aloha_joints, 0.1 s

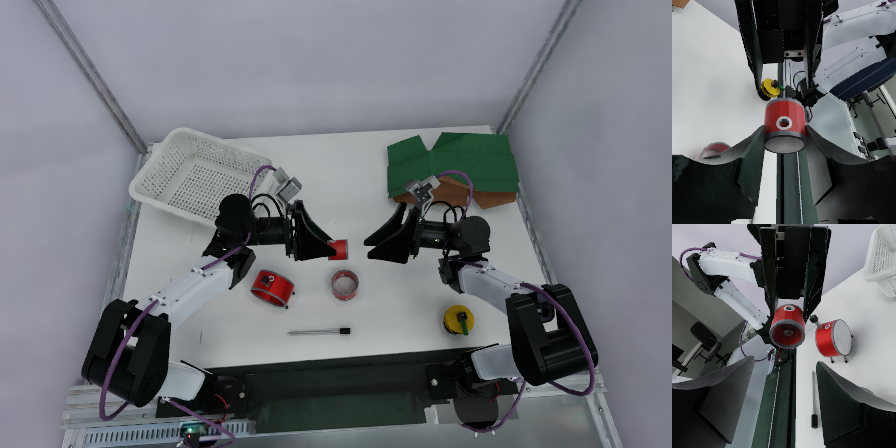R joints 12 83 32 73 -71 63, 250 -82 244, 11 99 12, 73 0 -68, 65. L joints -26 86 49 38 64 -42, 253 2 250, -1 -100 0, -74 1 67, 41. Camera -85 13 959, 48 -3 -88, -6 -100 0
[-0.460, 1.501, 0.849, 0.667, 1.126, -0.727, 0.45, 0.206, 1.446, 0.557, 1.267, -1.236, 1.099, 0.71]

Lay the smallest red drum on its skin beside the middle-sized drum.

[-0.460, 1.501, 0.849, 0.667, 1.126, -0.727, 0.00, 0.219, 1.440, 0.561, 1.249, -1.219, 1.083, 0.72]
